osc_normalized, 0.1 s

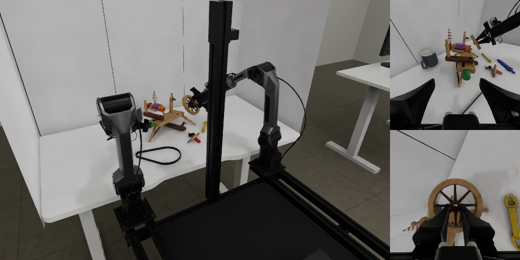R 449 -163 114, 75 25 -61, -47 -45 -76, 21. L 331 166 139, 65 -64 -41, -71 -71 -1, 100. Camera -711 420 705, 77 -40 -50, -46 -89 0

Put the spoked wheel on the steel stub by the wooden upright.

[-0.032, 0.057, 0.033, 0.209, -0.036, -0.089, 0.80, 0.000, 0.000, 0.000, 0.000, 0.000, 0.000, -1.00]
